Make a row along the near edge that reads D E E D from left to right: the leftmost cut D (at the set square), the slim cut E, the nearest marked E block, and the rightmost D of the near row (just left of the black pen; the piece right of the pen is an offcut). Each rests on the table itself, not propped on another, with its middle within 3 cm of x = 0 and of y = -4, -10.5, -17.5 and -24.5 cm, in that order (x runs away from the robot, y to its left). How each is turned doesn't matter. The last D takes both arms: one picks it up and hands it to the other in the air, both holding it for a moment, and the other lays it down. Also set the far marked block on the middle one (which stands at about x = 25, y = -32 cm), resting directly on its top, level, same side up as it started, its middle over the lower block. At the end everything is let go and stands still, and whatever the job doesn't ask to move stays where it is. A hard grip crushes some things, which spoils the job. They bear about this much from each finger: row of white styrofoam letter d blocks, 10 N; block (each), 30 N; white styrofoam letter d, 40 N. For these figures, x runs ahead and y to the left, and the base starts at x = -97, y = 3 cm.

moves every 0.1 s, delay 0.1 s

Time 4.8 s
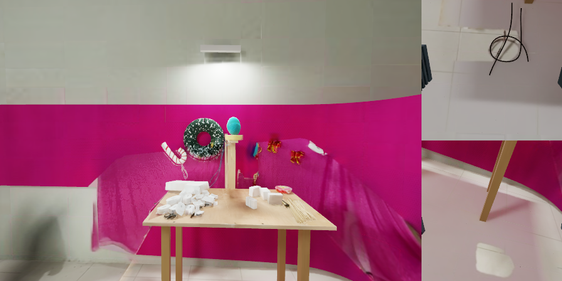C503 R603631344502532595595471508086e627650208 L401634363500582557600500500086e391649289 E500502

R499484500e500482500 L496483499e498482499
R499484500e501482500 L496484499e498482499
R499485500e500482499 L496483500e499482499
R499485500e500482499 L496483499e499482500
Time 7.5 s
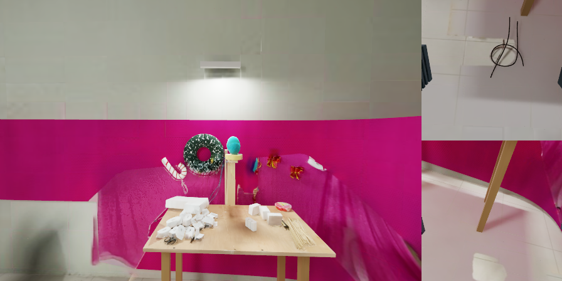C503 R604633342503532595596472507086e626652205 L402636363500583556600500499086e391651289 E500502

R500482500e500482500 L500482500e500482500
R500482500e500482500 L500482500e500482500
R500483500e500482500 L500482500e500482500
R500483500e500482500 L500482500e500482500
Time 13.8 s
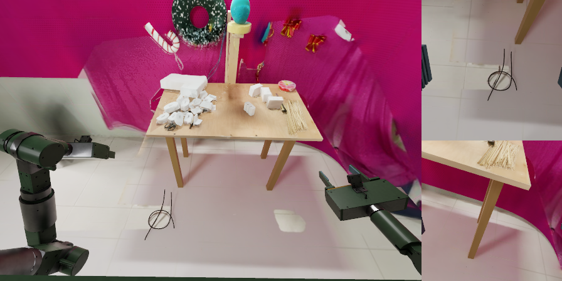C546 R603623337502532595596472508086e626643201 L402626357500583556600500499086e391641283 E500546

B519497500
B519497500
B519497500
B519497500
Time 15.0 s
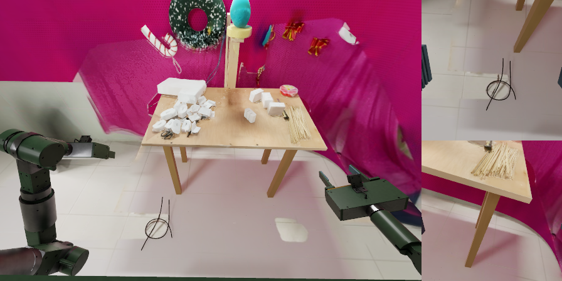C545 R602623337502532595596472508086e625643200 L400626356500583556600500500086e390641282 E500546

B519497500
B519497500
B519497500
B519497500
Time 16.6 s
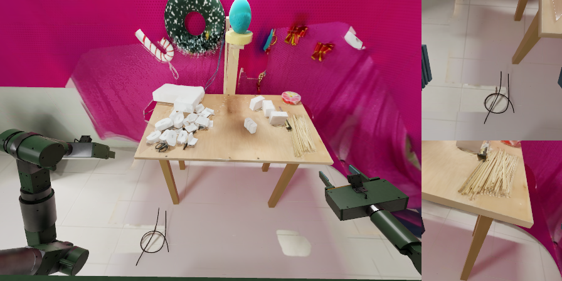C545 R603626342501532595596472509086e628645206 L401629359499583556600500501086e392644285 E500546

B519497500
B519497500
B519497500
B519498500
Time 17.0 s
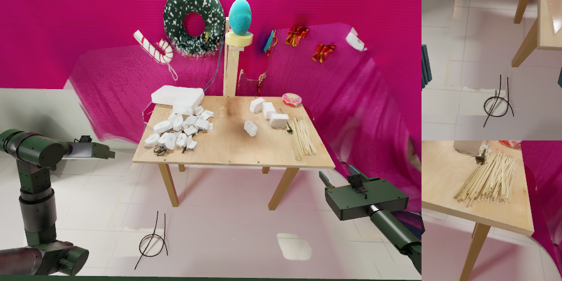C545 R602625336503532595596472507086e624644199 L401628357501583556600500499086e390643283 E500546

B519498500
B519497500
B519497501
B519497500
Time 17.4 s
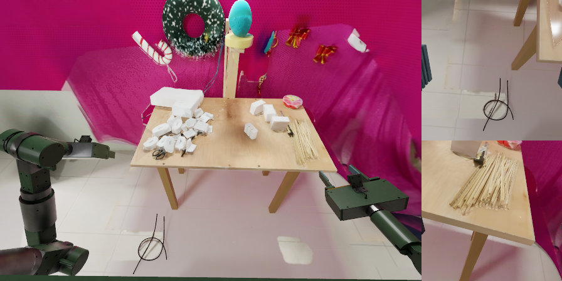C546 R601625336502532595596472508086e624644200 L399628356500583556600500500086e389643282 E500546

B519497500
B518497500
B518497500
B518497500
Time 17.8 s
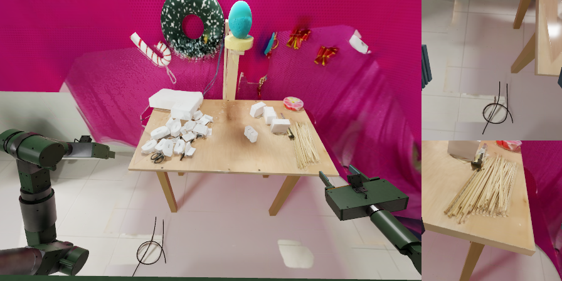C545 R602623336502532595596472507086e625642200 L401626357500583556600500499086e390641283 E500546

B519497500
B519497500
B519497500
B519497500
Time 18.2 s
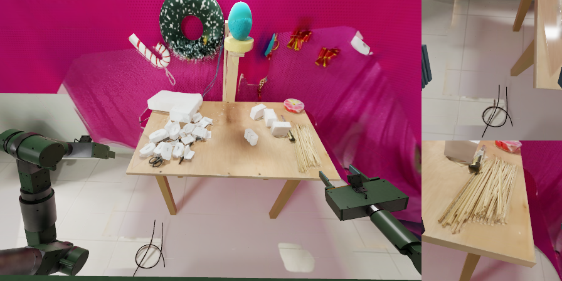C545 R597625342501532595596472509086e622644206 L395628359499583556600500501086e386643285 E500546

B519497500
B519497500
B519497500
B519497501
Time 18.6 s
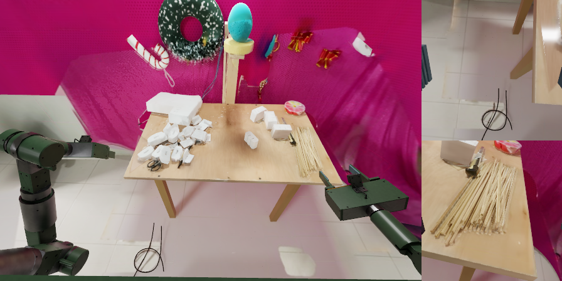C546 R605627337502532595596472508086e628647201 L403630356500583556600500500086e393645282 E500546

B519497501
B519497500
B519498500
B519498500
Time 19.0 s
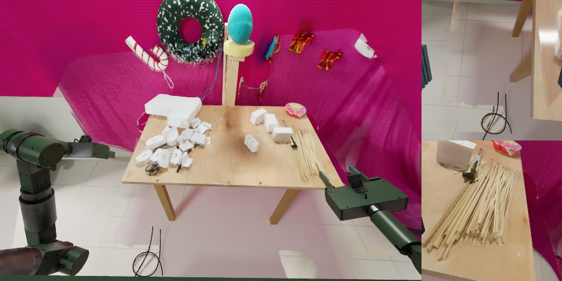C546 R602625337502532595596472508086e625644200 L400628357500583556600500500086e390643283 E500546

B519498500
B519497500
B519497500
B518497500
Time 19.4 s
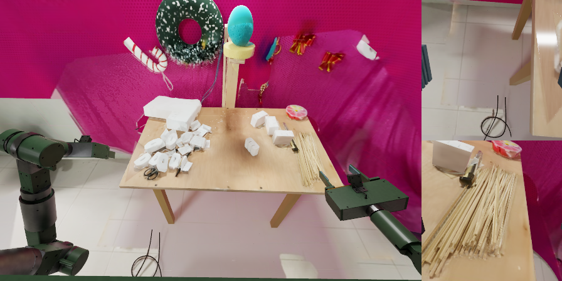C546 R601623335503532595596472506086e622642198 L399626357501583556600500498086e388641284 E500546

B518497500
B518497500
B519497500
B519497500
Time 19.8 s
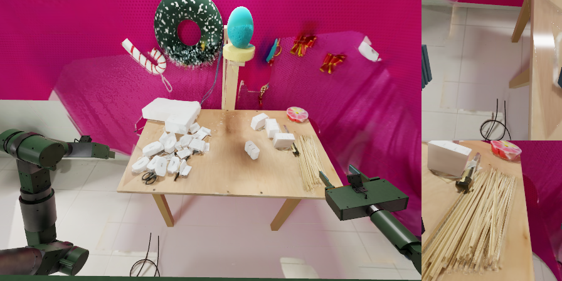C546 R603625342501532595596472508086e627644206 L401628360500583556600500500086e391643286 E500546

B519497500
B519497501
B519497501
B514498500
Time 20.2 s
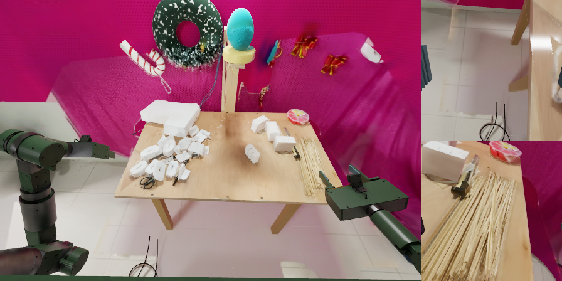C546 R603625336503532595596472507086e625644199 L402628358501583556600500499086e391643284 E500546

B509498500
hold
hold
hold
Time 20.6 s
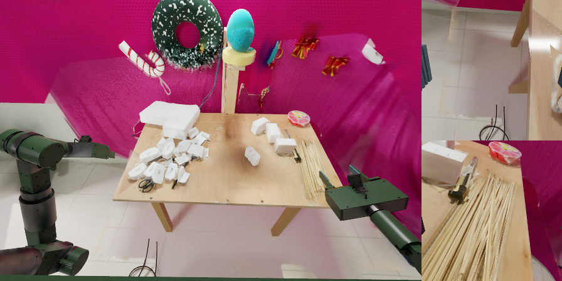C545 R603623337502532595596472507086e626642201 L402626357500583556600500499086e391641284 E500546

hold
L510500499498506500482
L519501498497512501482
L527501497496517502493
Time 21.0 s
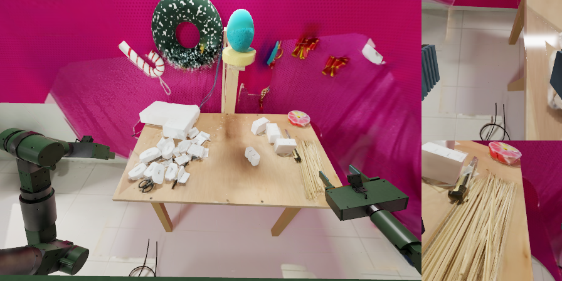C545 R603623337502532595596472507086e626642201 L404626357503584555600500494073e391640285 E500546

L532502496494520502500
L534502496494521502500e488488514
L535502496494521502500e483487514
L531505496494521502500
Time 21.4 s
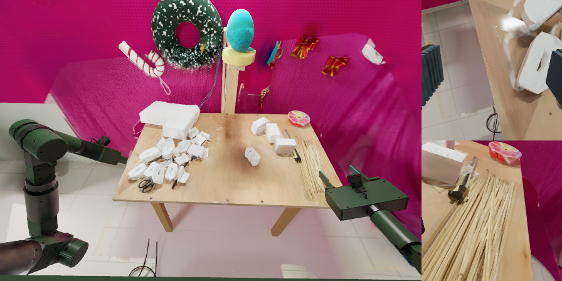C545 R603623337502532595596472507086e626642201 L418627355516588545593502464070e390637289 E500546

L531507497494521502500
L528511497494520502500e483488509
L525513497495520501500e474487508
L510507498497511501500
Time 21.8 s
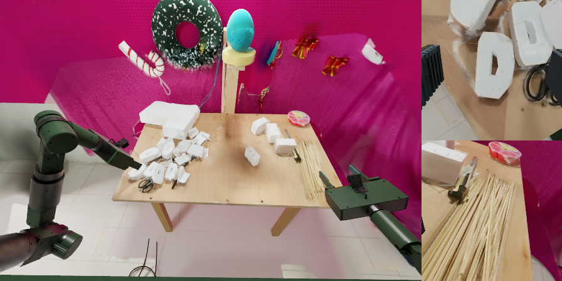C545 R603623337502532595596472507086e626642201 L431631353525592531578500437070e386633294 E500546

L502501499
hold
hold
hold
L495509498500500500488
